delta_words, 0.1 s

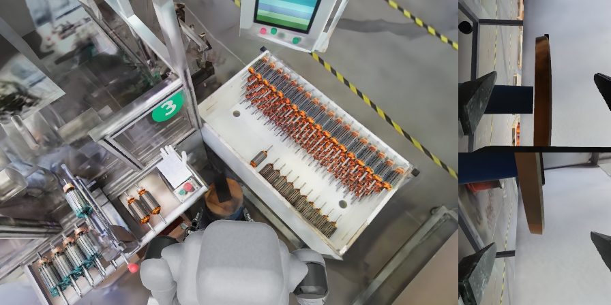R 101 1429 158, -37 0 93, 1 -100 0, 88. L -142 1434 164, 33 0 94, 0 -100 0, 88. Camera 1475, 1 94 33, 100 -1 0

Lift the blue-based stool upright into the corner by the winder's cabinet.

R away 2 tipaway 0 close 1 L right 0 tipaway 0 close 2
